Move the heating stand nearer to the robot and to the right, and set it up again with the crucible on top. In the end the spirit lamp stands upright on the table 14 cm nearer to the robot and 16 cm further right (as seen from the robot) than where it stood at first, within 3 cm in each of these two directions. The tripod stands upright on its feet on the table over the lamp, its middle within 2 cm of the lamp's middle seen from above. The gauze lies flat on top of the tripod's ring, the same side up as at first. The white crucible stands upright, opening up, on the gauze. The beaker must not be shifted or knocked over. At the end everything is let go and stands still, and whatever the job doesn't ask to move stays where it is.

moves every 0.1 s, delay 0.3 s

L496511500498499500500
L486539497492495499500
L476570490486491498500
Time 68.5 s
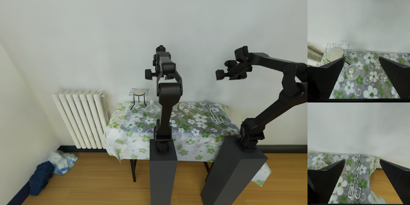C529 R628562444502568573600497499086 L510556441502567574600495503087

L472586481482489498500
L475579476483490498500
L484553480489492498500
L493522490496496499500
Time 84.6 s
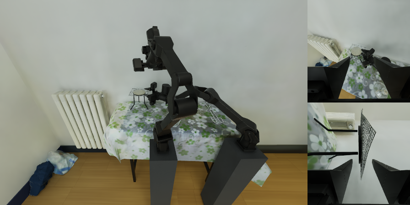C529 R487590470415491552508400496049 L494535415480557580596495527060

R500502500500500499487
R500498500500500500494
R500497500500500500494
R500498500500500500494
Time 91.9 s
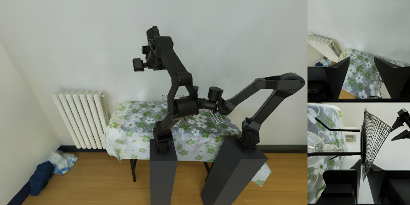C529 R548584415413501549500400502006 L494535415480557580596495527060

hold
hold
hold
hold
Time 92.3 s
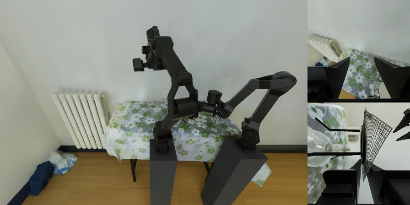C529 R548585416413502549499400502006 L494535415480557580596495527060

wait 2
R499502500499500499494
R498504501499500497494
R498504501499500497494
R498504501499499497494
R499502501
R500503500
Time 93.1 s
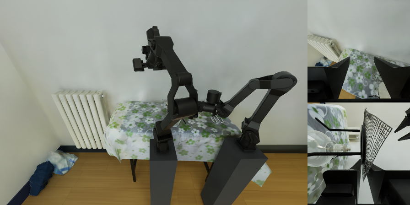C529 R547586416413505549497400503006 L494535415480557580596495527060

R500504500
R500505500
R501505500
R501506500
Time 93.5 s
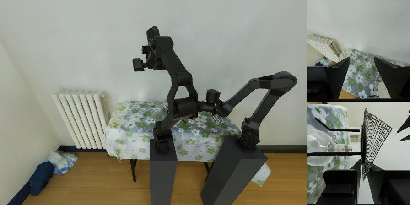C529 R547587416413506548495400503006 L494535415480557580596495527060

R500506500
R500504500
R500502500500500500540
R500501500500500500540
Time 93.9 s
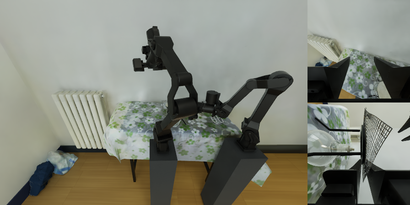C529 R547589416413506548495400503006 L494535415480557580596495527060

R500502500499500499540
R500502500499500499536
R500502499500500500517
R500501499500500500508
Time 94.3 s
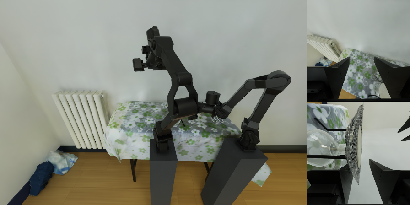C529 R547589416413505548496400503053 L494535415480557580596495527060

hold
hold
hold
hold
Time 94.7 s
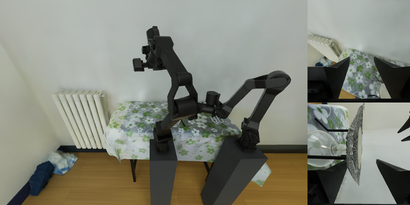C529 R547589416413506548495400503070 L494535415480557580596495527060

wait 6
R501499501
R504499500499500498500
R506497498498500497500
R509496496498500496500
R513494495498500496500
R516495493497500495500
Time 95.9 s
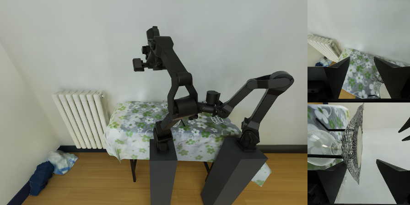C529 R548589416413508548493400505070 L494535415480557580596495527060

R518496491497500494500
R519497490497500494500
R519498490497500494500
R518499490497500495500
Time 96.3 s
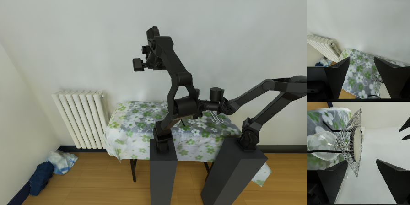C529 R554586413414515548487401509070 L494535415480557580596495527060

R516500491497500496500
R512501492498500497500
R508500495
R503500498
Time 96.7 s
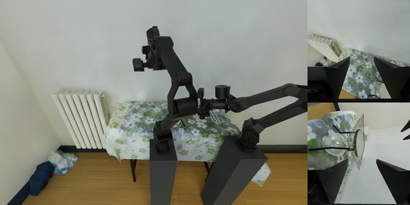C529 R561585409415523547481403513070 L494535415480557580596495527060

hold
hold
hold
hold
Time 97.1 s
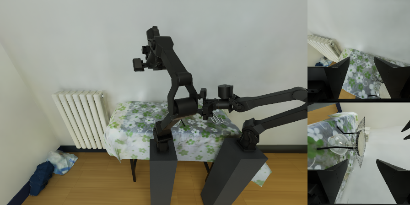C529 R563585408415525547480403514070 L494535415480557580596495527060

hold
R500500500499500500500
R500501503496502501500
R499502507493504502500
R499503511490506504500
R498503515487507505500
R498506518484509506500
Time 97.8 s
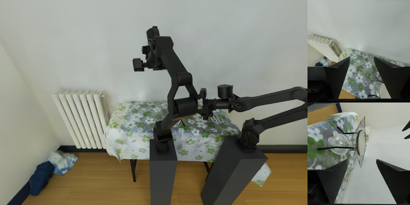C529 R563586409416526548481404519070 L494535415480557580596495527060

R498507520482511507500
R499509523480513508500
R499509525478514510500
R500511527478515511500
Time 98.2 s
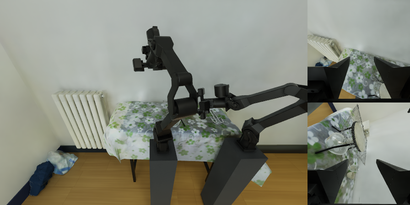C529 R562590415420530552492409540070 L494535415480557580596495527060

R501513528477515512500
R501515529477516512500
R503516530477517513500
R504518529478517513500
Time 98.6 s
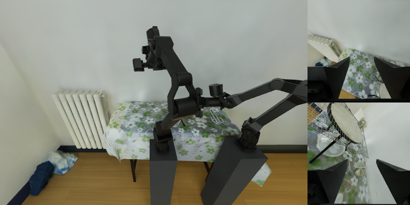C529 R563596424428536559516425565070 L494535415480557580596495527060

R505518529479517514500
R505518528479518514500
R506519526480517513500
R507518524482516512500
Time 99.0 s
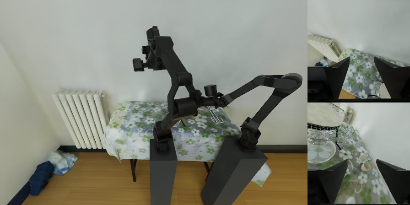C529 R565604434436542564544453576070 L494535415480557580596495527060

R507518522485515512500
R507516519487513511500
R506514516489511509500
R505512513491509507500
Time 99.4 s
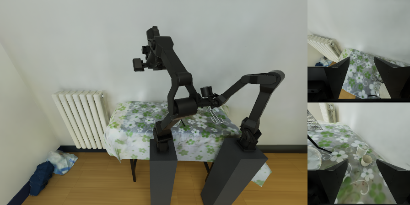C529 R567612441443548567568481571070 L494535415480557580596495527060

R503509509493507506500
R503505505496504504500
R501501503
hold
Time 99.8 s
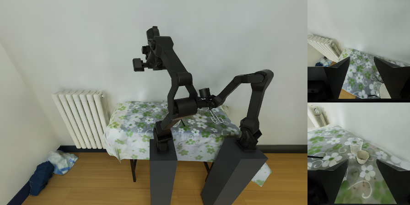C529 R568617446447551568578497563070 L494535415480557580596495527060

hold
hold
hold
hold
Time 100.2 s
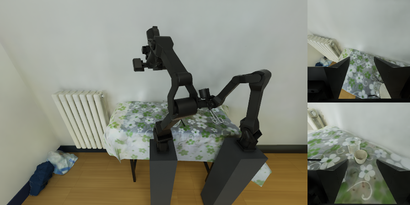C529 R569617446448551568579499561070 L494535415480557580596495527060

R495501503
R491504506
R492503506
R493505507
R493507508
R492509509
R493509509
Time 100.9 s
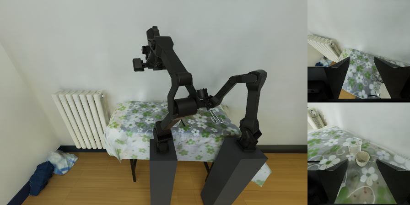C529 R566619449447551568579499562070 L494535415480557580596495527060

R494507507
R496505506
R498502503500500500495
R499501501500500500495
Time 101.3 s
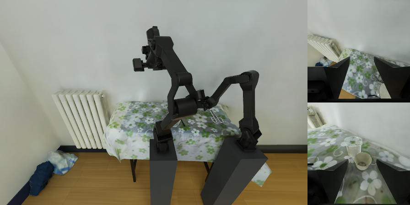C529 R563623452447551568579499562070 L494535415480557580596495527060

R500500500500500500490
R500500500500500500490
R500500500500500500490
R500500500500500500490
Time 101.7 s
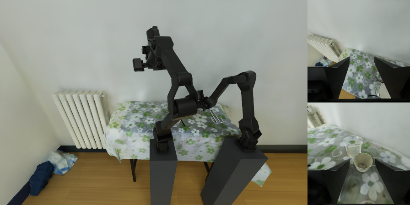C529 R562623453447551568579499562061 L494535415480557580596495527060

R500500500500500500490
R500500500500500500490
R500500500500500500490
R500500500500500500490
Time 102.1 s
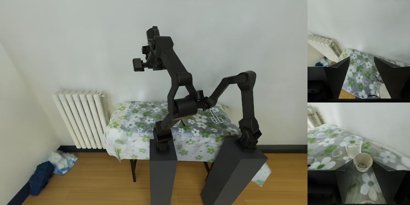C529 R562623453447551568579499562042 L494535415480557580596495527060

R500500500500500500490
R500500500500500500495
R500500500500500500495
R500497500500500500495
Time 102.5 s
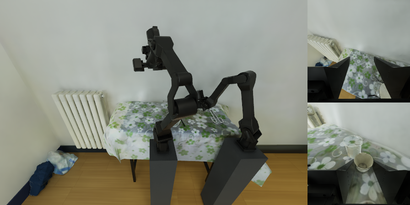C529 R562623453447551568579499562039 L494535415480557580596495527060

R500495500500500500505
R502490501
R504487501
R504491501
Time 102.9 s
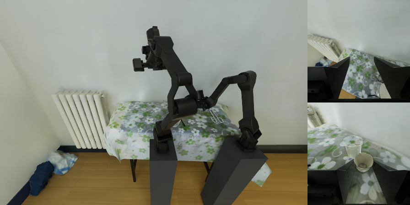C529 R562623452447551568579499562039 L494535415480557580596495527060

R503491501
R504488501
R503490501
R504490501
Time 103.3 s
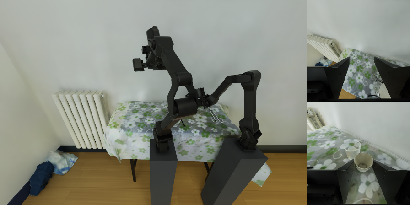C529 R563619453448551568579499561039 L494535415480557580596495527060

R505488501
R503490501
R503491501
R505489501
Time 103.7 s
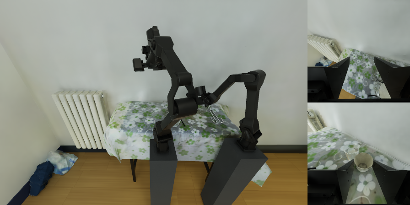C529 R565615453448551568579499561039 L494535415480557580596495527060

R503490501
R504490501
R505489500
R503491501
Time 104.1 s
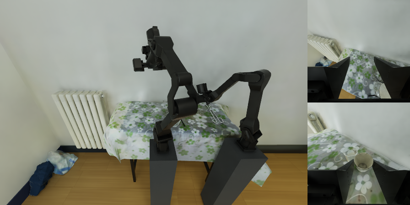C529 R567611454448551568579499561039 L494535415480557580596495527060

R504491501
R505488501
R503490501
R504490501
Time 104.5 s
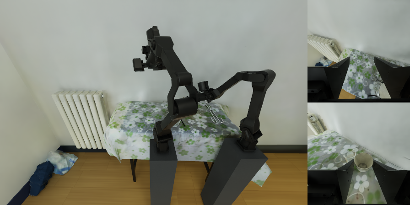C529 R568607454448551568579499561039 L494535415480557580596495527060

R505489500
R504491501
R503491501
R505488501
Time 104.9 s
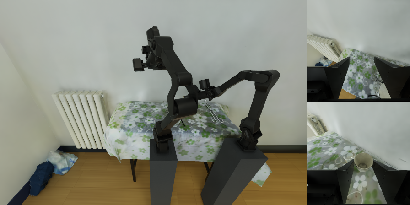C529 R570603454447551568579500561039 L494535415480557580596495527060

R503490500
R504490501
R504489500
R503491501
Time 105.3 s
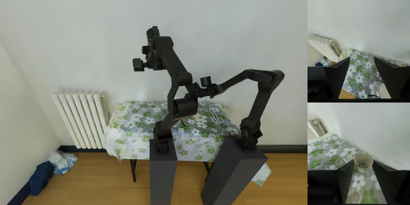C529 R571599455448551568579500561039 L494535415480557580596495527060

R501496501
hold
hold
hold
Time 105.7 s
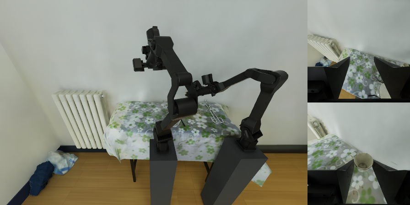C529 R572596455447551568579500561039 L494535415480557580596495527060

R495497495500498500500
R480490484500495500500
R460480467500490500500
R447472450500487500500
R443467437500484500500
R446466427500483500500
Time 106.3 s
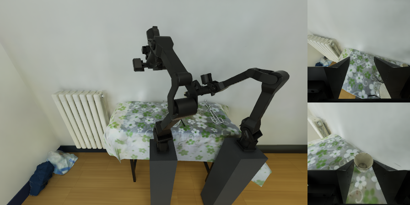C529 R564593449443551564574499567039 L494535415480557580596495527060

R455466424500484500500
R467469429500485501500
R480476443500488500500
R489485465500493500500
